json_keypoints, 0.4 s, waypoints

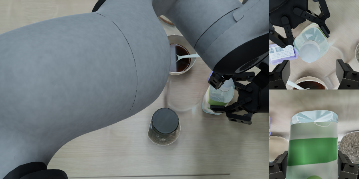R 395 -256 58, 18 89 -42, -97 22 4, 56. L 405 -247 190, -1 1 -100, -69 72 1, 60. Camera 113 -34 893, 34 0 -94, -1 -100 0
{"right": {"points": [372.9, -362.5, 109.0, 431.8, -264.4, 56.8, 358.0, -247.7, 59.7]}, "left": {"points": [406.2, -247.9, 309.5, 378.0, -217.8, 190.0, 433.0, -275.7, 189.1]}}

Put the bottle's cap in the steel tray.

{"right": {"points": [372.9, -362.4, 109.1, 412.3, -259.9, 57.5, 377.5, -252.0, 59.0]}, "left": {"points": [404.3, -258.7, 283.7, 376.5, -230.2, 163.6, 432.1, -287.7, 163.7]}}
